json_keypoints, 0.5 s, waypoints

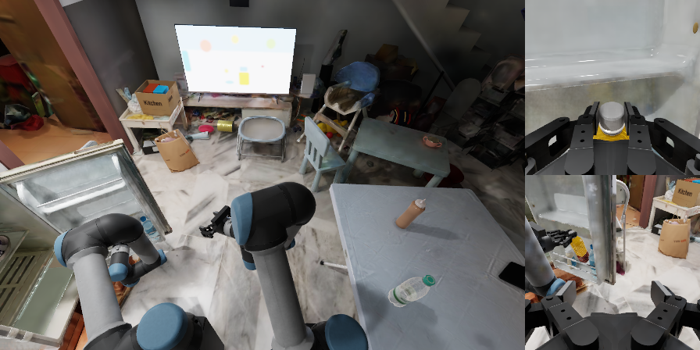R 437 246 774, 44 77 -47, 87 -50 0, 85. L 494 734 594, 93 36 -9, 36 -93 -4, 27. Camera -115 -9 1678, 69 2 -72, 5 -100 3
{"right": {"points": [383.9, 153.9, 829.4, 391.6, 272.1, 773.6, 482.3, 219.7, 773.5]}, "left": {"points": [383.2, 690.3, 604.6, 503.0, 711.7, 592.7, 486.0, 755.7, 594.5]}}

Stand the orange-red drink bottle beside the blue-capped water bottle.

{"right": {"points": [384.1, 153.6, 829.4, 391.7, 271.8, 773.6, 482.5, 219.5, 773.5]}, "left": {"points": [434.6, 721.7, 587.7, 543.6, 750.9, 545.6, 536.5, 770.0, 545.3]}}
